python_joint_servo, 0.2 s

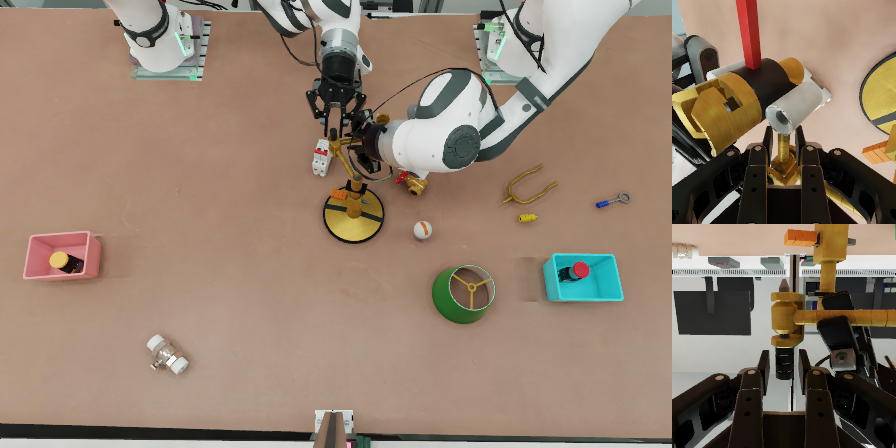R joints 49 30 30 -121 -104 88 -36, 386 -9 233, 99 -6 -12, 6 100 -1, 29. L joints 8 36 -51 -107 -19 126 -139, 386 32 192, -48 -46 -75, 77 19 -61, 26. Camera 889 6 1027, -34 -1 -94, -1 100 0
right.servo_j([0.853, 0.526, 0.523, -2.104, -1.821, 1.533, -0.634])
right.gripper.move(0.029)
left.servo_j([0.135, 0.622, -0.897, -1.876, -0.324, 2.197, -2.426])
left.gripper.move(0.026)

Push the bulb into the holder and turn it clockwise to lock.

right.servo_j([0.887, 0.509, 0.538, -2.126, -1.779, 1.503, -0.624])
left.servo_j([0.174, 0.587, -0.907, -1.856, -0.329, 2.133, -2.415])
